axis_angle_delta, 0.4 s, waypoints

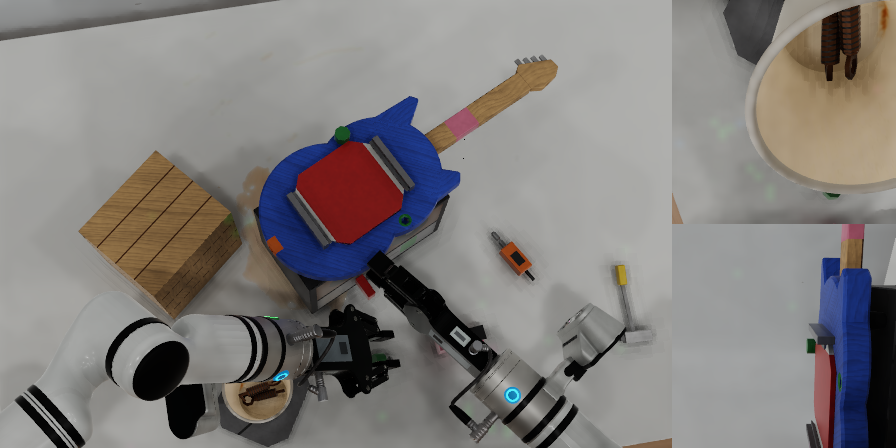R 310 -78 149, 83 55 0, 0 0 -100, 35. L 246 -68 66, -1 -63 -78, 100 -4 1, 24. Camera 109 15 1037, 28 -6 -96, -22 -97 0

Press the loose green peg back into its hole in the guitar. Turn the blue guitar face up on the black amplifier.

right position: 1.6 1.2 0.1; rotation: -0.30 -0.32 0.90 1.1; gripper: 3.6
left position: 0.0 1.3 -4.4; rotation: 0.05 0.79 0.61 0.8; gripper: 2.4
